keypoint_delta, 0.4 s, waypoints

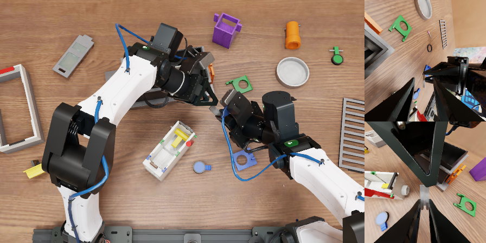R 109 796 277, -64 60 48, 58 -2 81, 15. L 75 770 307, 77 62 -18, 52 -75 -41, 36. Camera 895, 1 95 31, 100 -1 0

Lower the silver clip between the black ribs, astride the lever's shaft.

R500500500509500513491500487 L502507491497504500500498493
